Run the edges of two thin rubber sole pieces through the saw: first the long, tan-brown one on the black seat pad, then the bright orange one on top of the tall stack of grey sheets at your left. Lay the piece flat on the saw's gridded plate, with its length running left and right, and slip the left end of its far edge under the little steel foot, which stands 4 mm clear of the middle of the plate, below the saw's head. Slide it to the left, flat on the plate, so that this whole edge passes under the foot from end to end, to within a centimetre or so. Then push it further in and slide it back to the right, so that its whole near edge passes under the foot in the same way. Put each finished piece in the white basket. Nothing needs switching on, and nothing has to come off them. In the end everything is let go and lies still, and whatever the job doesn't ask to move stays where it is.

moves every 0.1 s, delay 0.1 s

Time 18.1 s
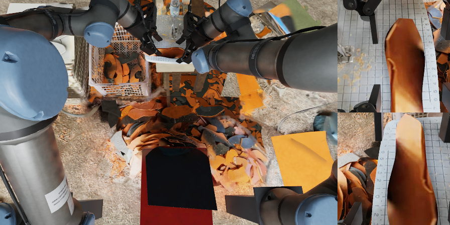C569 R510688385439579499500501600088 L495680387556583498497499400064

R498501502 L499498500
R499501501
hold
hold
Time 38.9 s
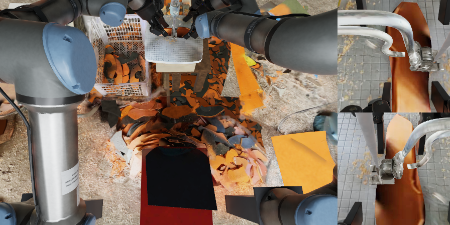C569 R518688415438579500499500600087 L502688415556583499498500400043

L500500500500500501516
L500500500500500501516
L500499500500500500505
hold
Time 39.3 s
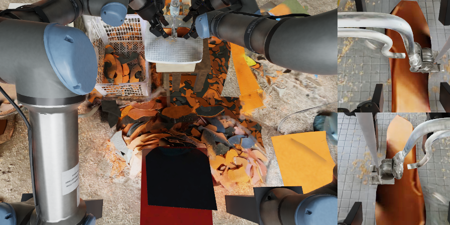C569 R518688415438579500499500600087 L502688415556583499498500400059

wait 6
L500499500
L500498500
L500497500
L500497500
L500497501
L500496501
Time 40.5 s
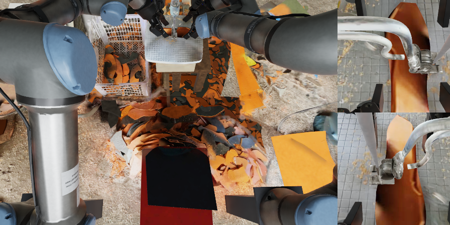C569 R518688415438579500499500600087 L502687414556583498498499400059

L500496501
L500496501
L500497501
L500496501
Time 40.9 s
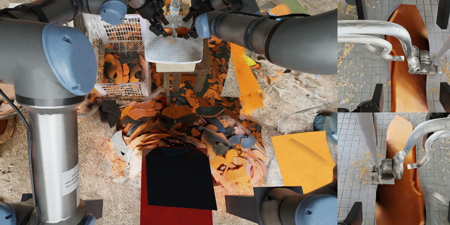C569 R518688415438579500499500600087 L502686414556583498498499400059

L500496501
L500496501
L500498501
hold
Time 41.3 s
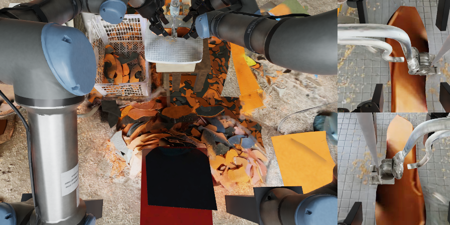C569 R518688415438579500499500600087 L502685414556583498498499400059

hold
hold
R500500499500500500488
R500501498500500500488
R500501498500500500488
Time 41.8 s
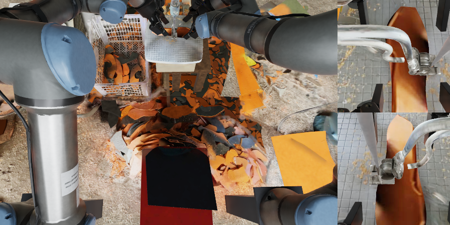C569 R518688415438579499499500600082 L502685415556583498498499400059

R501500498
R501499498
R501498499500500500472
R500496501501500500472
